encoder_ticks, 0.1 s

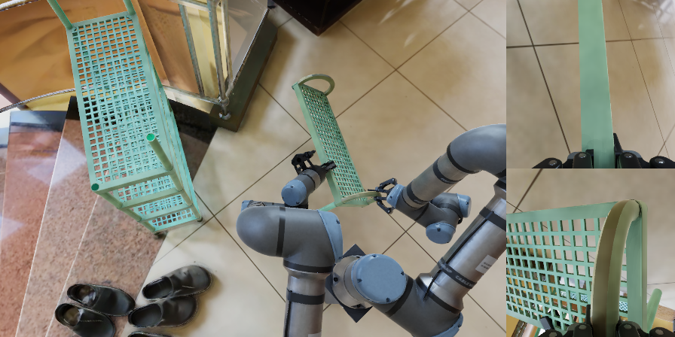R joints -166 -148 -130 -12 143 45, 161 -549 265, 73 39 -57, -61 74 -29, 17. L joints -136 -163 -88 25 62 -42, 348 -505 270, 9 -77 -63, -31 -62 72, 18. Camera 158 38 1580, 26 -22 -94, -65 -76 0
157,370,570,1908,3675,2560,17,501,197,1044,2335,2748,1568,18

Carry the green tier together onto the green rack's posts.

165,407,556,1898,3675,2567,0,505,221,1034,2328,2741,1560,0
